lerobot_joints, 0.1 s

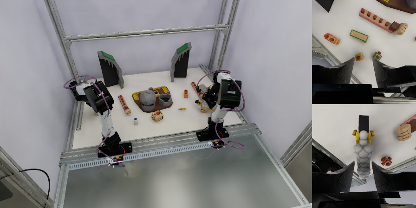R joints -18 71 49 -62 -15 -75, 190 -359 83, 17 22 -96, 84 -54 2, 55. L joints 33 89 62 -48 45 75, 312 397 104, 54 -48 -70, -72 -69 -8, 59. Camera -687 178 999, 72 -13 -69, -18 -98 0
{"right_j1.pos": -18.4, "right_j2.pos": 70.7, "right_j3.pos": 48.6, "right_j4.pos": -62.2, "right_j5.pos": -14.6, "right_j6.pos": -75.2, "right_grip.pos": 65, "left_j1.pos": 32.6, "left_j2.pos": 89.2, "left_j3.pos": 62.1, "left_j4.pos": -47.6, "left_j5.pos": 44.8, "left_j6.pos": 75.1, "left_grip.pos": 70}

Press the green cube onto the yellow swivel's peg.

{"right_j1.pos": -18.4, "right_j2.pos": 70.7, "right_j3.pos": 48.6, "right_j4.pos": -62.2, "right_j5.pos": -14.6, "right_j6.pos": -75.2, "right_grip.pos": 66, "left_j1.pos": 27.4, "left_j2.pos": 87.4, "left_j3.pos": 68.8, "left_j4.pos": -58.7, "left_j5.pos": 35.8, "left_j6.pos": 82.6, "left_grip.pos": 71}
